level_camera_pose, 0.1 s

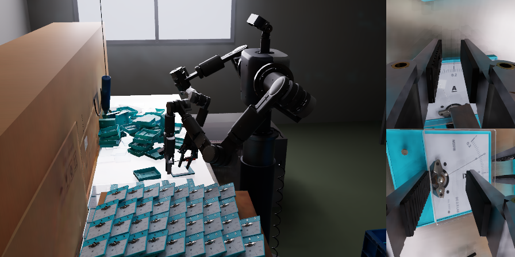R -47 837 1755, -34 90 -28, -89 -40 -21, 35. L -120 844 1722, -5 99 11, -29 -12 95, 18. Camera 875, 0 34 94, 100 0 0
R488709689466590472411460479035 L470711681495599511471488595018

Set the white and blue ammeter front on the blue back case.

R488709689466590472411459479034 L470711681495599511471488595017
